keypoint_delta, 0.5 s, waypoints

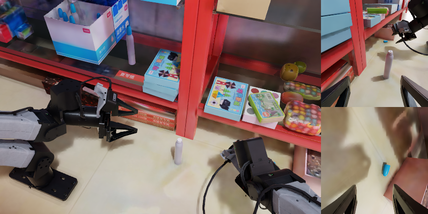R 275 669 370, 37 73 57, 66 -64 38, 50. L -79 582 484, 98 18 4, 4 -2 -100, 69. Camera 736, 0 74 68, 100 0 0

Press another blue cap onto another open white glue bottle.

R498517494514474533524483488 L553521501479508460512504449
